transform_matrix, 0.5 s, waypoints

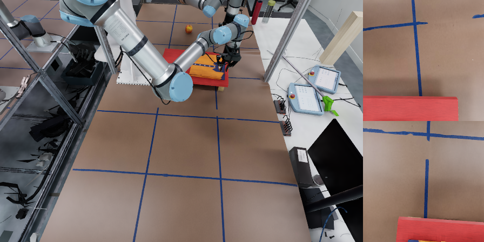R 613 -184 218, -9 1 -100, -100 -2 9, 33. L 647 178 221, -9 1 -100, 99 -7 -9, 33. Camera 400 -1130 979, -3 57 -82, 100 6 0
right matrix: 0.024 -0.995 -0.094 0.613 -1.000 -0.024 0.007 -0.184 -0.009 0.094 -0.996 0.218; gripper: 0.033
left matrix: 0.070 0.994 -0.085 0.647 0.998 -0.070 0.008 0.178 0.002 -0.086 -0.996 0.221; gripper: 0.033

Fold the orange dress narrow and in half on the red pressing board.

right matrix: 0.068 -0.998 -0.003 0.578 -0.998 -0.068 -0.001 -0.256 0.001 0.003 -1.000 0.251
left matrix: 0.106 0.994 0.001 0.619 0.994 -0.106 -0.003 0.264 -0.003 0.001 -1.000 0.253; gripper: 0.034
